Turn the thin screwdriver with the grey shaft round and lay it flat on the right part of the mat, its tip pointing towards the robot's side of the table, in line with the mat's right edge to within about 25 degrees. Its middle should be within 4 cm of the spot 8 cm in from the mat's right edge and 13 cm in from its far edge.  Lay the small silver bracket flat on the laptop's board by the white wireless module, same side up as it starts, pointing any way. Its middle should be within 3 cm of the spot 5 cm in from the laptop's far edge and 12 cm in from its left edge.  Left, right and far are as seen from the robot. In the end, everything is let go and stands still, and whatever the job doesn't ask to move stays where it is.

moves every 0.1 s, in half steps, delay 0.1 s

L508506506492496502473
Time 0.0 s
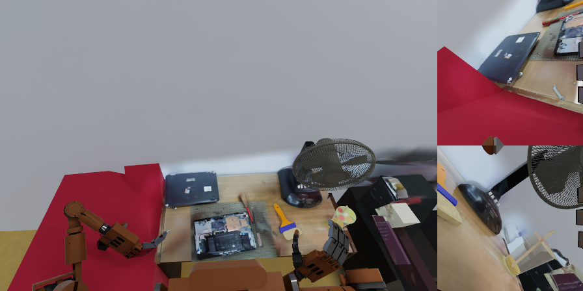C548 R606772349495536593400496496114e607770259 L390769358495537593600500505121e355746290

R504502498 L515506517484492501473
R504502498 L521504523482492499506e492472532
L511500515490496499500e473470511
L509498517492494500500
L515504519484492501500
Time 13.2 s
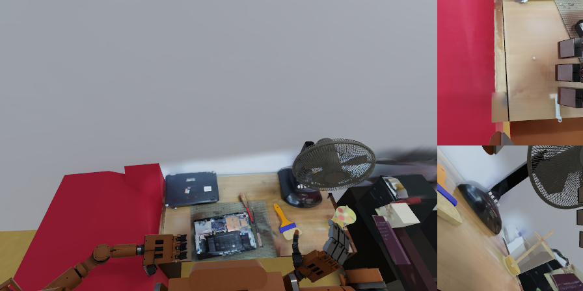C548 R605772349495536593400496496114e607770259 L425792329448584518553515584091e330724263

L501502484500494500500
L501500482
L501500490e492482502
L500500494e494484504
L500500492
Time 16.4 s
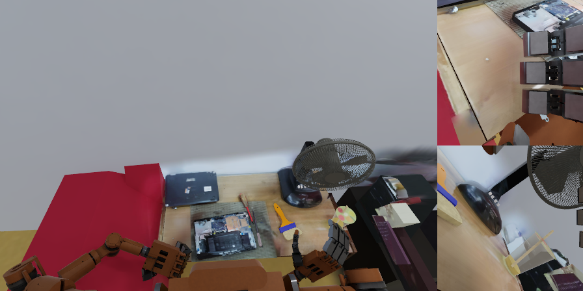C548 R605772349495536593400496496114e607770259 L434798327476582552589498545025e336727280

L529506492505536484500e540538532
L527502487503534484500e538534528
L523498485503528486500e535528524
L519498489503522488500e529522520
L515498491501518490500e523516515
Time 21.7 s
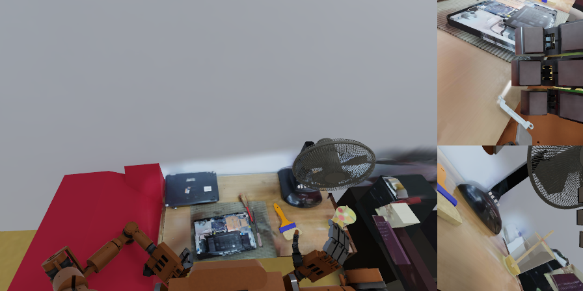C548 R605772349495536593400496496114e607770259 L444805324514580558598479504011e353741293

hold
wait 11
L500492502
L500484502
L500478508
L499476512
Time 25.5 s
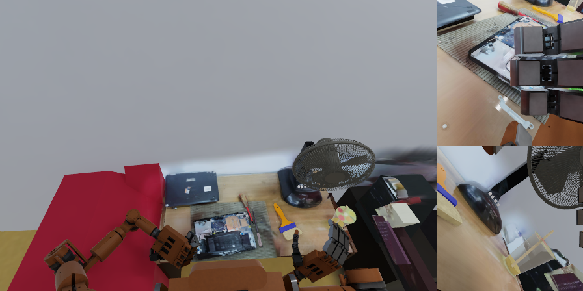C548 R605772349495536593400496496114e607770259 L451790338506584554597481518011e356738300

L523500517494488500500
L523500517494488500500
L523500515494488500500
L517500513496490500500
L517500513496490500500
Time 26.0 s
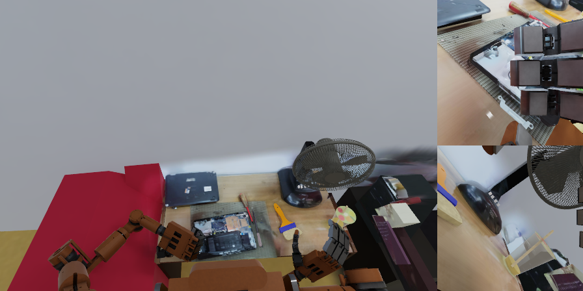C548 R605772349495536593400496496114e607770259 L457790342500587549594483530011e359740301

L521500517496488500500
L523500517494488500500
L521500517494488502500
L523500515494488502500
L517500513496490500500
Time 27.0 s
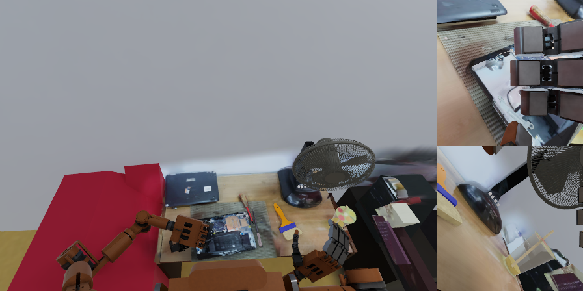C548 R605772349495536593400496496114e607770259 L468790350490592539585488551011e364743301

L517500513496490500500
L517500513496490502500
L521500515494488502500
L523500517494488500500
L523500517494488500500
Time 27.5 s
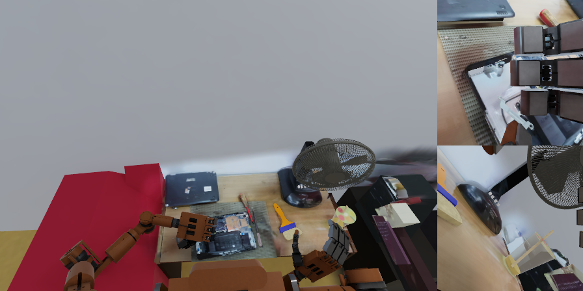C548 R605772349495536593400496496114e607770259 L473790354486593533579491560011e367745301

L523500517494488500500
L517500513496490500500
L517500513496490502500
L519500515494488502500
L523500517494488500500
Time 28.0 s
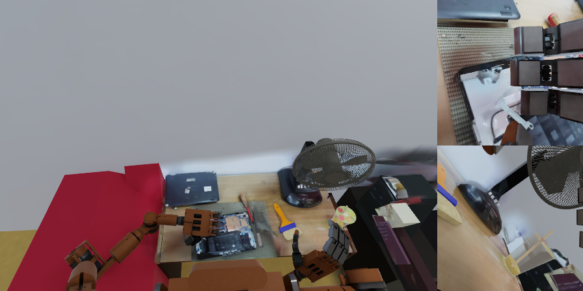C548 R605772349495536593400496496114e607770259 L479790359482595525571495570011e371747302

L523500517494488500500
L523500517494488500500
L517502515496490500500
L515502513496490502500
L519500515496488502500
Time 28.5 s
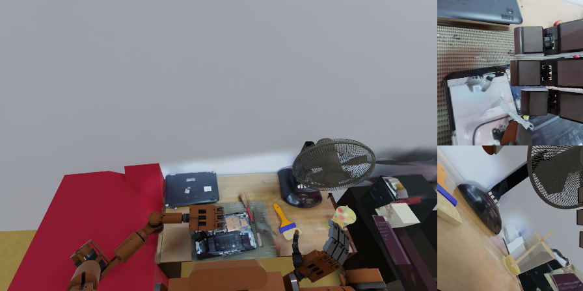C548 R605772349495536593400496496114e607770259 L484790363480596519565498576011e374748303

L521500517496488500500
L521500515494490500500
L519498513496492500500
L515500513496492500500
L512500509496492500500
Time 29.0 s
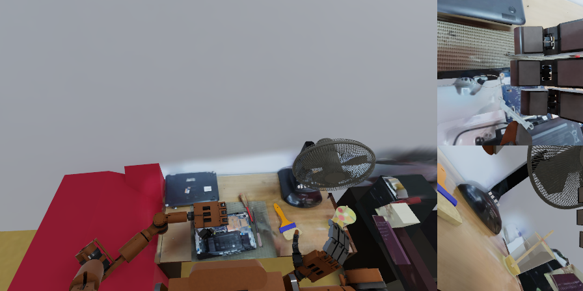C548 R605772349495536593400496496114e607770259 L489790366478597512557502582011e378748304

L512500509498492500500
L512500509498494502500
L512500509498494502500
L510500509498494500500
L508500506
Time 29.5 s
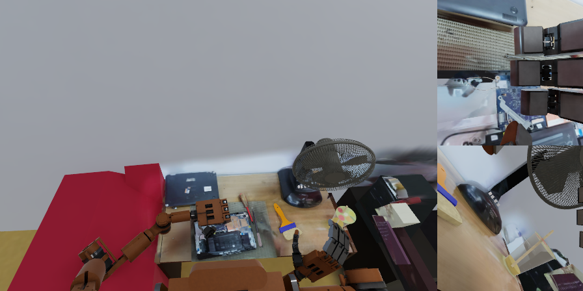C548 R605772349495536593400496496114e607770259 L492790368477597508552505585011e380748305

L508500504498496500500
L508500504
L506500506498496500500
L506500504
L506500504498496500500
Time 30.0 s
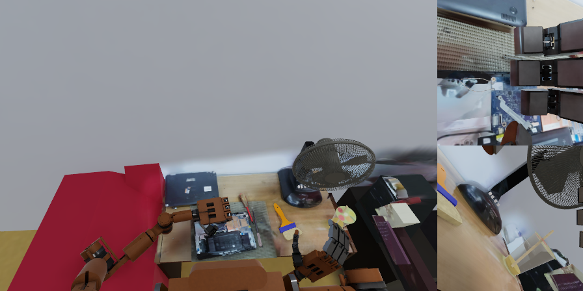C548 R605772349495536593400496496114e607770259 L494790370477597506549507587011e381749305

L506500504
L504500504
L504500502500498500500
L504500502
L504500504498498500500
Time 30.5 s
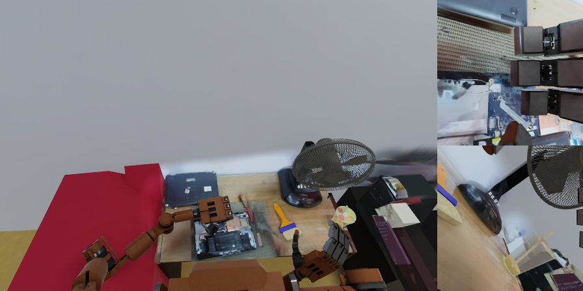C548 R605772349495536593400496496114e607770259 L495790371477597504547507588011e382749306

L504500504
L504500504500498502500
L504500502500496502500
L504498504
L502500504498498500500
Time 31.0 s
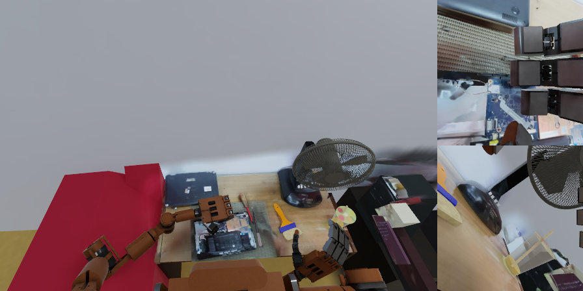C548 R605772349495536593400496496114e607770259 L496791372475597502544509589011e383748307

L504500502
hold
hold
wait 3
L498506502
L498510502
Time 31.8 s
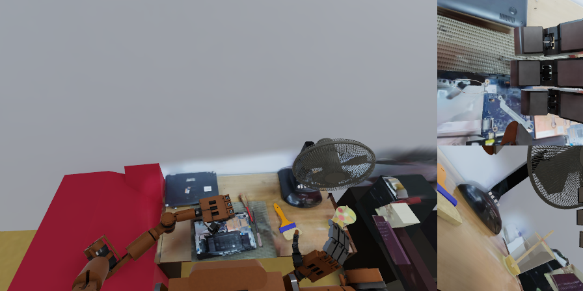C548 R605772349495536593400496496114e607770259 L496790372476597502544509589011e384748307

L498512502
L498510502
L498510502
L500508502
L500508500
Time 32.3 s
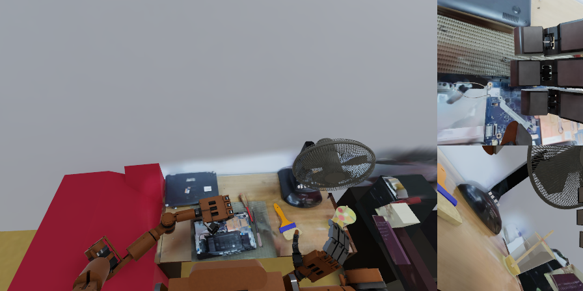C548 R605772349495536593400496496114e607770259 L496793373475597503544509589011e385749306

L500506500
L498506500
L498506500
hold
L500502500
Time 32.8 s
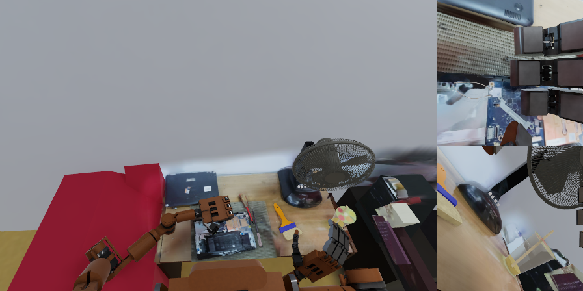C548 R605772349495536593400496496114e607770259 L495795373475597503544509589011e385750306

L500504500
L500504500
L500504500
L500504500
L500506500
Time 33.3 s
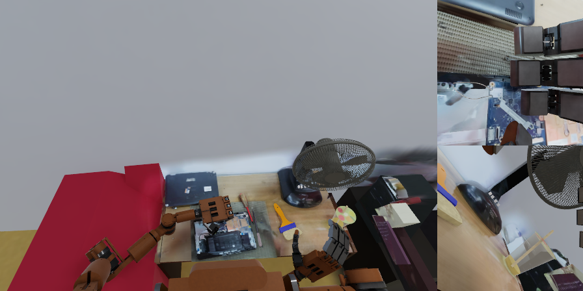C548 R605772349495536593400496496114e607770259 L495796373475597503544509589011e386750305

L500506500
hold
L502502500
L502504500
L500504498
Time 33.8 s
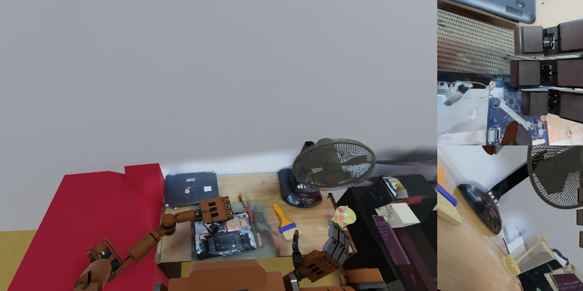C548 R605772349495536593400496496114e607770259 L496797373475597503544509589011e386750305

hold
hold
hold
hold
L500500500500498500521
L500500500500498500521
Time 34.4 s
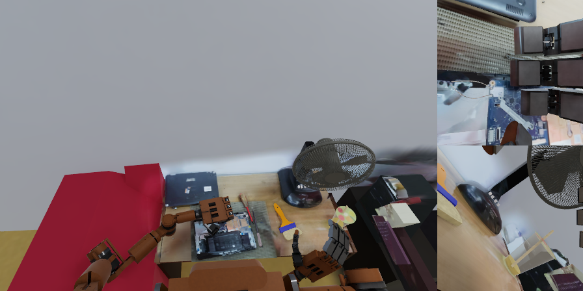C548 R605772349495536593400496496114e607770259 L496797373475597502544509589017e387751305

L500500502500500500506
hold
hold
hold
hold
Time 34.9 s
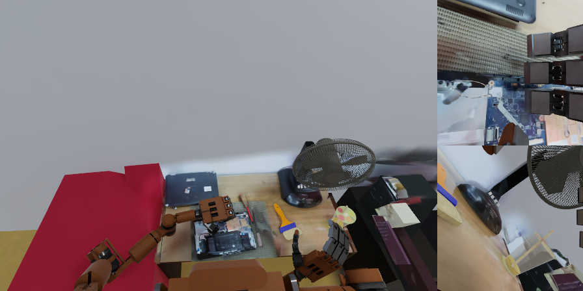C548 R605772349495536593400496496114e607770259 L496796373476597502543509590031e386751305

hold
L498496496500500500507
L496492492500500500507
L498484494
L498476498
L498472500
L498470502
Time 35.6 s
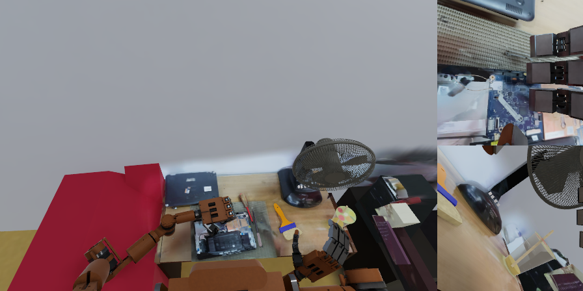C548 R605772349495536593400496496114e607770259 L496794371476597501544510589038e384750305

L500478502
L494482500
L490478497
L488474497
L490474497
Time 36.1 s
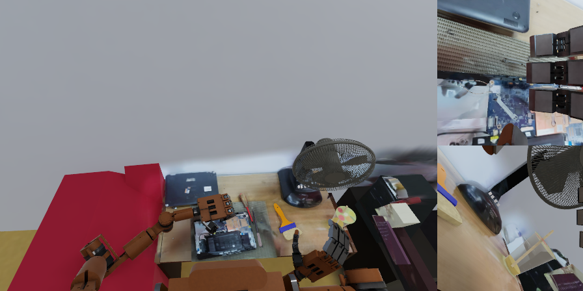C548 R605772349495536593400496496114e607770259 L494787371476597501544510589038e380746307

L488474499
L488474497
L490474497
L492478498
L484484499
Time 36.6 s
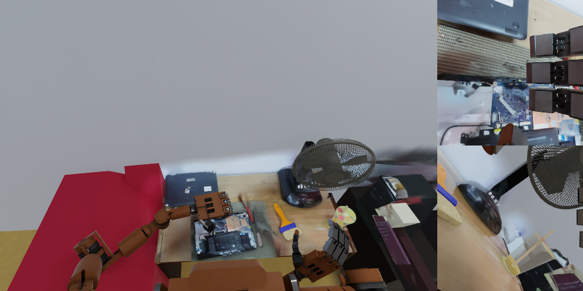C548 R605772349495536593400496496114e607770259 L492780370476597501544510589038e375743309

L476486497
L474488495
L476488495
L474488497
L474486497
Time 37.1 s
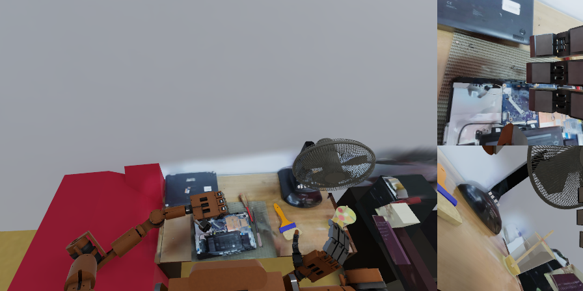C548 R605772349495536593400496496114e607770259 L485777369475597502543510590038e369740308

L474488495
L480490495
L478492497
L474492497
L472490494
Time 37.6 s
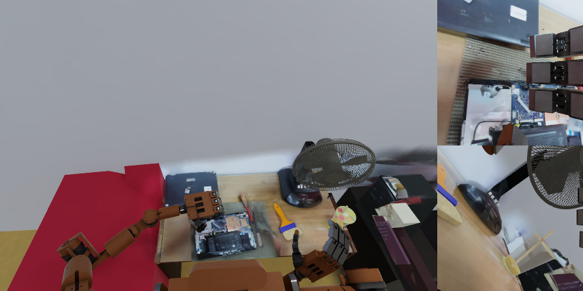C548 R605772349495536593400496496114e607770259 L479774368475597502543510590038e363738307

L474490495
L474492495
L474492495
L472492494
L476492495
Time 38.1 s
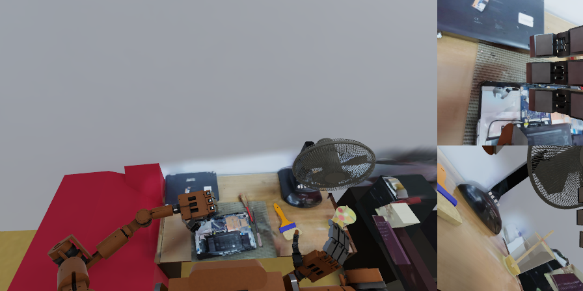C548 R605772349495536593400496496114e607770259 L472772367475597502543509590038e358736304

L476492495
L474492495
L472492494
L474492495
L474492495
